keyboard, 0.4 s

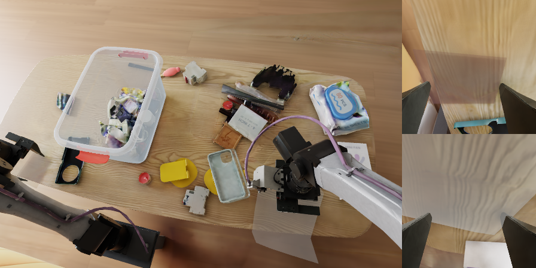R 209 704 123, 0 100 -8, 12 8 99, 87. L -649 704 233, -15 99 2, 35 4 94, 87. Camera 721, -10 91 41, 99 11 0

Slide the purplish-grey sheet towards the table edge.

R> a2 r1 s11 L> r1 x1
